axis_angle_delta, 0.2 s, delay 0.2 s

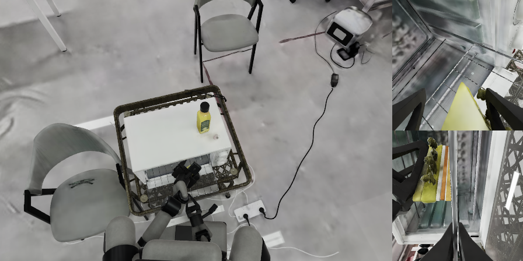R 254 15 119, 92 40 2, 1 2 -100, 5. L 383 13 181, 80 -27 -53, -49 -81 -33, 64. Camera 61 -28 1296, 41 2 -91, 7 -100 0

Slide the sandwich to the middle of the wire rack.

right position: 0.0 0.0 0.0; rotation: -0.38 0.80 -0.46 0.1; gripper: 0.0
left position: -1.7 3.4 -0.3; rotation: -0.04 0.23 0.97 1.7; gripper: 6.6
